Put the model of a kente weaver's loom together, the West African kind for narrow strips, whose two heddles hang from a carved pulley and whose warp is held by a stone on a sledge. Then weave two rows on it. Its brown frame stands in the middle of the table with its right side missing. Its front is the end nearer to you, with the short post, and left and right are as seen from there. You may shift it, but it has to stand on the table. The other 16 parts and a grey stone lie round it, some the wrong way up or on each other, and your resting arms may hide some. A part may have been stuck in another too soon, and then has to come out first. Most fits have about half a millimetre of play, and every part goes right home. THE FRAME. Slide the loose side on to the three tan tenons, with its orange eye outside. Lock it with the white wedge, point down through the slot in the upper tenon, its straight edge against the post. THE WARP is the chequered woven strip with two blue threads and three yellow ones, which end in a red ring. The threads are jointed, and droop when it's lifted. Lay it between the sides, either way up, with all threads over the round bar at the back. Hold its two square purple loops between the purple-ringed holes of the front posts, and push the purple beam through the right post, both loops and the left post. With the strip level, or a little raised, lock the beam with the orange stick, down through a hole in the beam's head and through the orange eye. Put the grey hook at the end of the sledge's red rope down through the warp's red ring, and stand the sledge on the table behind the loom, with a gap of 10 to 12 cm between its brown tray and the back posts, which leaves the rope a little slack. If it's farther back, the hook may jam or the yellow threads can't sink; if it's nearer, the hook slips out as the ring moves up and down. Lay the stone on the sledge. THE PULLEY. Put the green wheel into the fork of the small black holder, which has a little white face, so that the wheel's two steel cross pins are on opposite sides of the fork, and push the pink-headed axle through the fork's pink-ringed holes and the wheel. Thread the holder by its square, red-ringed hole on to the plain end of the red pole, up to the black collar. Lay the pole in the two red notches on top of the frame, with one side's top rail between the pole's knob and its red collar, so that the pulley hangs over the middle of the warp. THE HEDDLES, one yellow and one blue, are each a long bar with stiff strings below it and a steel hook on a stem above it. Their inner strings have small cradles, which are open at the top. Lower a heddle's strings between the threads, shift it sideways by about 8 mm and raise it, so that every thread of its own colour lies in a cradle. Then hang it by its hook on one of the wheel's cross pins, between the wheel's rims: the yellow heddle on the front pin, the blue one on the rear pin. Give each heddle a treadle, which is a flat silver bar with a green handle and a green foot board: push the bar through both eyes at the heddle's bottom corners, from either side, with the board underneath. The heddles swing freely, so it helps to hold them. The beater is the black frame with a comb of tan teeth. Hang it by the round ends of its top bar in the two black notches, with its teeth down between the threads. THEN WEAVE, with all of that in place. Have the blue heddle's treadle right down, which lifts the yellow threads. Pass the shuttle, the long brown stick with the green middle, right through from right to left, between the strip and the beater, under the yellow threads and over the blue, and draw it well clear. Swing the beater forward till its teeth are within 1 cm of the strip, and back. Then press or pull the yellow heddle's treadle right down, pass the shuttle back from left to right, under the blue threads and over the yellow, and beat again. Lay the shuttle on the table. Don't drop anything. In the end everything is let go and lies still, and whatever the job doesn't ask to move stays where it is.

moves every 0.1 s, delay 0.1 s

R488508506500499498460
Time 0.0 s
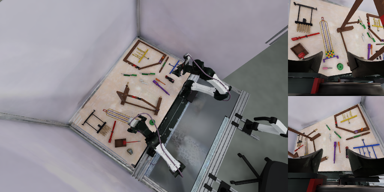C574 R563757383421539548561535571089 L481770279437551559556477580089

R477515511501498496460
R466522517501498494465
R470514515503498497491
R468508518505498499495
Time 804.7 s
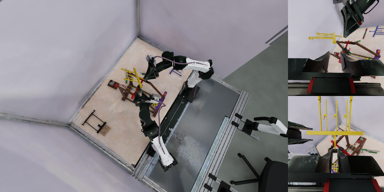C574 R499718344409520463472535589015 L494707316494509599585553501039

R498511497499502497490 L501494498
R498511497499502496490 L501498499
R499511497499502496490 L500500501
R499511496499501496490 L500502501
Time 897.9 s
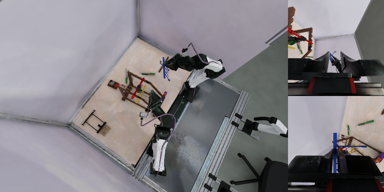C574 R535720376434547559545587481012 L509703313439491579517401502038

R459442495509503528490
R458450493510503527490
R456458491510502526490
R458462490509502525490
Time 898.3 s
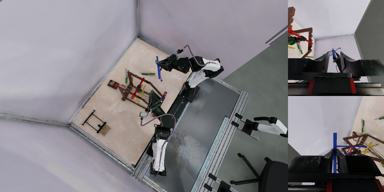C574 R523712371425531558528595486012 L509703313439491579517401502038

R457462489508501526490
R458460489507501527490
R461460489506501527490
R472462492505502523490
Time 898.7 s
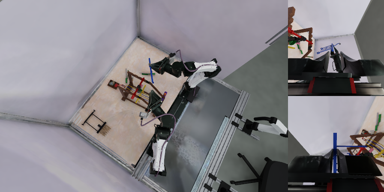C574 R510711366419516557514599491012 L509703313439491579517401502038

R478463492504501521490
R483464494504501519490
R484467494504501518490
R484473494504501516490
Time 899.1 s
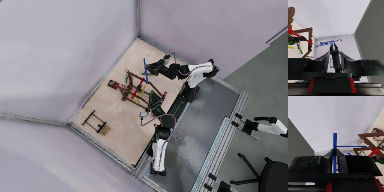C574 R502708364417505556501600494012 L509703313439491579517401502038

R487476494503501514490
R490475495503501513490
R493474496503501512490
R493476496503502511490
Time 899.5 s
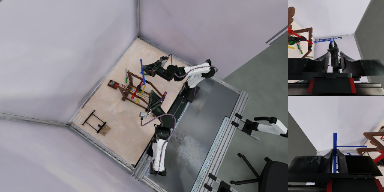C574 R497708362416498555495600495012 L509703313439491579517401502038

R493479496503502510490
R493481496503502510490
R497482498502502509490
R500481499502502508490
